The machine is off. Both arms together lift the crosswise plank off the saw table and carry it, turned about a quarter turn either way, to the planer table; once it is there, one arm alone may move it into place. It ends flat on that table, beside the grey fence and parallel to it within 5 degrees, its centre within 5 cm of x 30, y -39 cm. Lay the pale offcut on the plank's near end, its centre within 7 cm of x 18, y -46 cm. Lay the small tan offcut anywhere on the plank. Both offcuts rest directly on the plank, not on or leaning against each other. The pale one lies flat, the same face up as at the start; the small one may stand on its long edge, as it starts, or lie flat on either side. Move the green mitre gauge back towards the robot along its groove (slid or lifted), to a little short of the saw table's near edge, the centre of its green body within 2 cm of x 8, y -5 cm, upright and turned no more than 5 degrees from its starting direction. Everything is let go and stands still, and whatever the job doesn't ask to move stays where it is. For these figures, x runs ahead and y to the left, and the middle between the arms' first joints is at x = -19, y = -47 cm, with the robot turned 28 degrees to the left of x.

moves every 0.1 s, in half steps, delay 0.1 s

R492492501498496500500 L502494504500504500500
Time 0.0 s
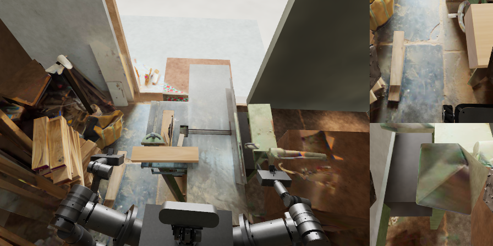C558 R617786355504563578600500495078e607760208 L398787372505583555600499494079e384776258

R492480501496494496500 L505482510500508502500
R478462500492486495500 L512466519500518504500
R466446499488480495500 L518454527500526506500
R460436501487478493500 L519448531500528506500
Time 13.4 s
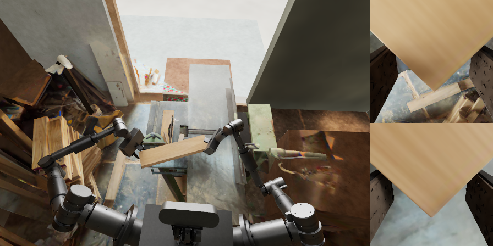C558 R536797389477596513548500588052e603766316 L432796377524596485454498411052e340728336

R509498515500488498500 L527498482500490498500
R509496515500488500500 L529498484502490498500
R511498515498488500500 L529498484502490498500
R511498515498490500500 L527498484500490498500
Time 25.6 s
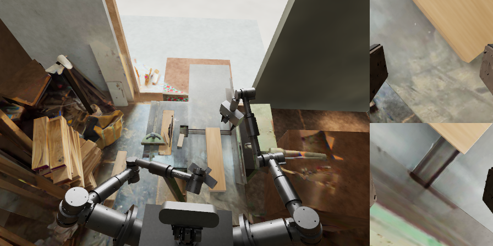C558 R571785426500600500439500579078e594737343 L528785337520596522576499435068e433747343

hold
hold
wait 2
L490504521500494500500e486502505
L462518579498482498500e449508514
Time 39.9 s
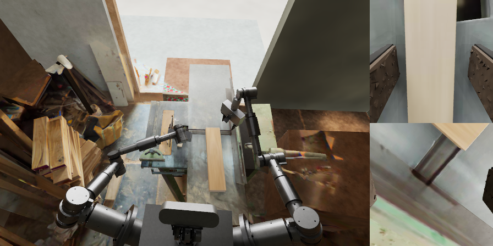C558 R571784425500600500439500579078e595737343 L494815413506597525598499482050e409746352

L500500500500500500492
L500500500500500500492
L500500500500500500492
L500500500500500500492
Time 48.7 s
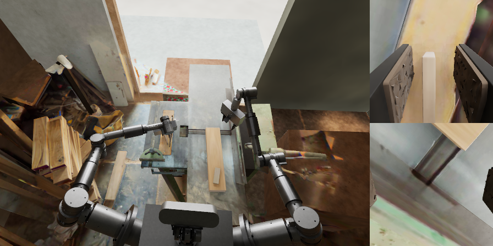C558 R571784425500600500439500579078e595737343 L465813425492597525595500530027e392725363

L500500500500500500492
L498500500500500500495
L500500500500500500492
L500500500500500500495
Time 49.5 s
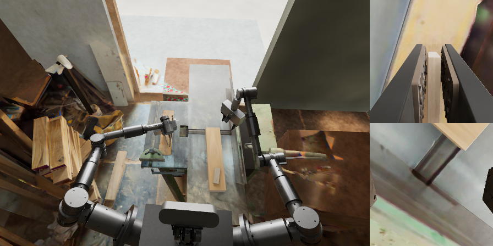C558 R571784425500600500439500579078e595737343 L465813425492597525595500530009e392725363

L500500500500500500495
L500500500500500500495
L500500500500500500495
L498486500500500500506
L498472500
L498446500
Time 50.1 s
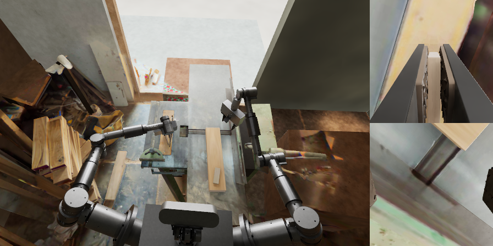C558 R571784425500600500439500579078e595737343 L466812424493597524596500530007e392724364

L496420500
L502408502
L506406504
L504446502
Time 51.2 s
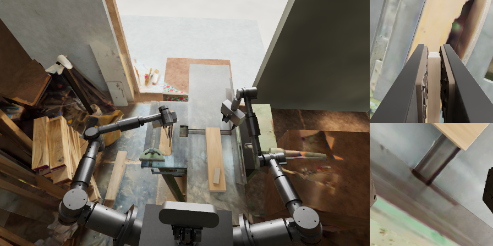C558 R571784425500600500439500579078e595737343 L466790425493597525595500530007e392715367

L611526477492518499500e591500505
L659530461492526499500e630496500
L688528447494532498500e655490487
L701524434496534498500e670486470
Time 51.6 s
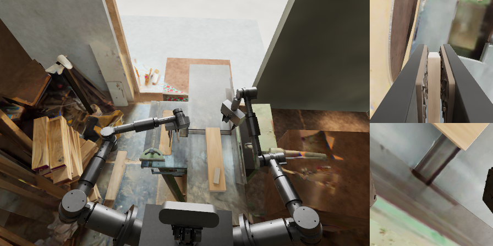C558 R571784425500600500439500579078e595737343 L492796419497598520599500516007e412715366

L700516422500534498500e673482450
L688508419504532500500e661480435
L666502420508530499500e644482422
L637496429510526499500e614486425
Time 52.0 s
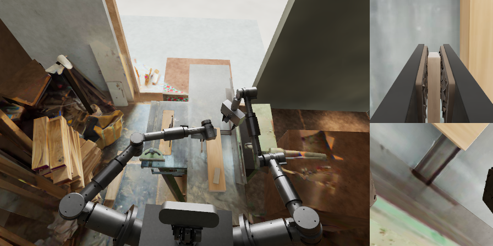C558 R571784425500600500439500579078e595737343 L532800403502598521600499491007e446712356

L602494442508520499500e585490435
L559494465506512500500e547494460
L523496486e517498485
hold
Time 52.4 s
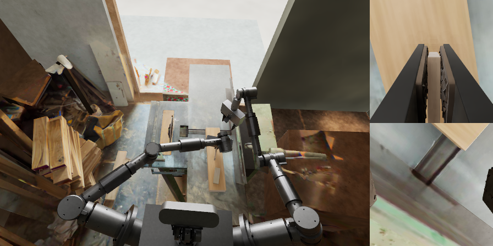C558 R571784425500600500439500579078e595737343 L551799392506597524598500478007e462710344

hold
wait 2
L500510500
L500518500
L500520502
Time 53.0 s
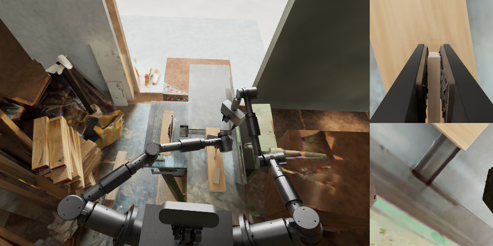C558 R571784425500600500439500579078e595737343 L551800393506597525598500479007e463710343

L500524498
L500514498500500500526
L500504500500500500526
L500500500500500500510
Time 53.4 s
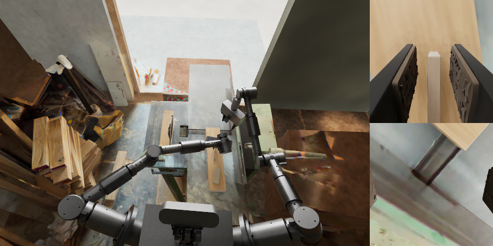C558 R571784425500600500439500579078e595737343 L551803393506597525598500479028e463712342

hold
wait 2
L500484500
L500466500
L480444498
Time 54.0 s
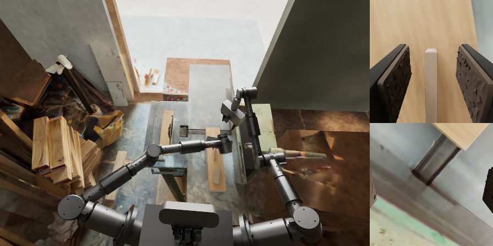C558 R571784425500600500439500579078e595737343 L551802392506597525597500478033e462711344

L456426500
L434428501
L418436503
L412438501
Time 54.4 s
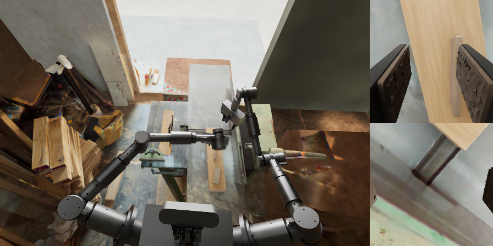C558 R571784425500600500439500579078e595737343 L541787391506597525597500478033e448702356

L412438499e406456548
L414438499e409458539
L414438499
L452464502
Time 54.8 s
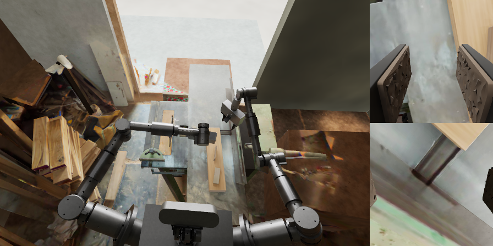C558 R571784425500600500439500579078e595737343 L522774390506597525597500478033e429695366

L488492503
hold
hold
hold
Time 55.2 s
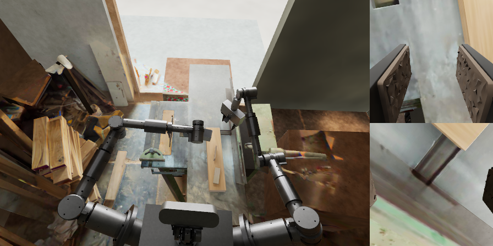C558 R571784425500600500439500579078e595737343 L518770391506596526598500478033e423693368

hold
hold
hold
hold
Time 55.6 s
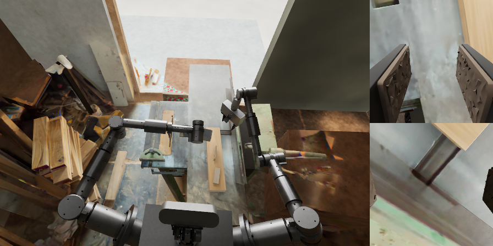C558 R571784425500600500439500579078e595737343 L518770391506596526598500478033e423693368

hold
hold
hold
hold
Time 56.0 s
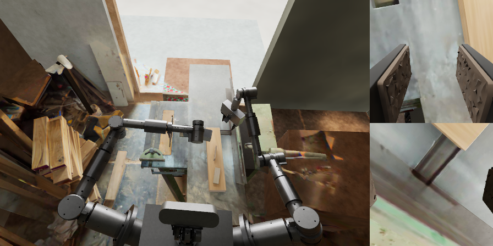C558 R571784425500600500439500579078e595737343 L518770391506596526598500478033e423693368

hold
hold
hold
hold
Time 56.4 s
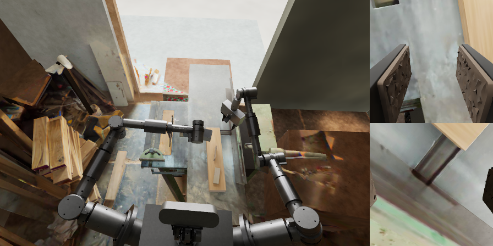C558 R571784425500600500439500579078e595737343 L518770391506596526598500478033e423693368

done
